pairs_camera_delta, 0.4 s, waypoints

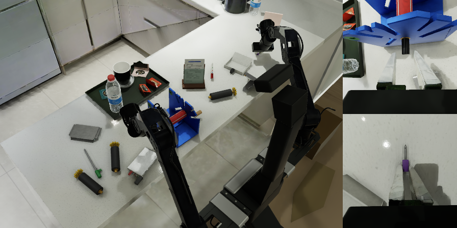R 486 -344 1807, -3 19 98, 100 -5 4, 11. L -65 59 1338, 35 2 94, 61 75 -24, 33. Camera 1148, 0 -66 -75

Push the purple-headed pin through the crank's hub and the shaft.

R: position x=-2 y=-19 z=-59 grip=-11 | L: position x=+0 y=+0 z=+0 grip=+1
